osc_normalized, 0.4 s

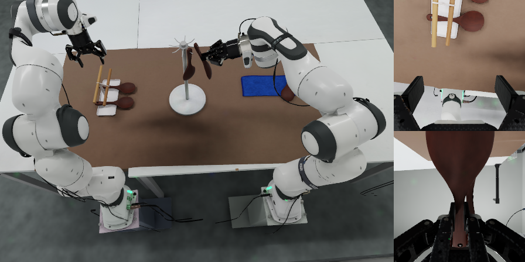R 503 -43 352, 10 92 -39, -99 12 2, 14. L 487 443 345, -20 -2 -98, 15 -99 -1, 88. Camera -240 -7 1156, 43 1 -90, -3 -100 -2

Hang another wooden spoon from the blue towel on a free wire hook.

[0.005, 0.030, -0.011, 0.000, 0.000, 0.000, 0.99, 0.000, 0.000, 0.000, 0.000, 0.000, 0.000, -1.00]
